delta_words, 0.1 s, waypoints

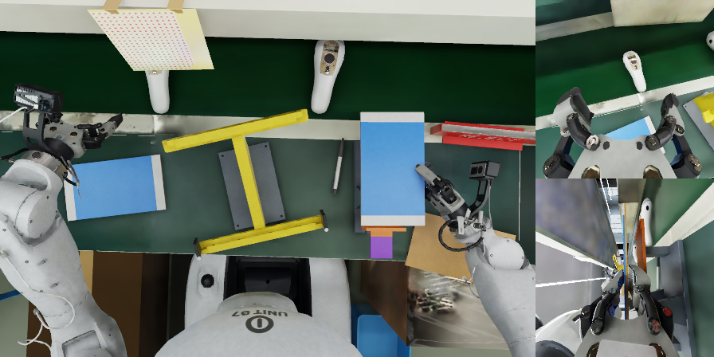R 325 839 45, -64 0 77, 0 100 -1, 6. L -362 748 163, 21 56 80, 97 -1 -25, 120. Camera 962, -1 100 3, 100 1 0

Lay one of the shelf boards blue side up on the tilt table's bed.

R down 27 near 4 tipaway 0 close 6
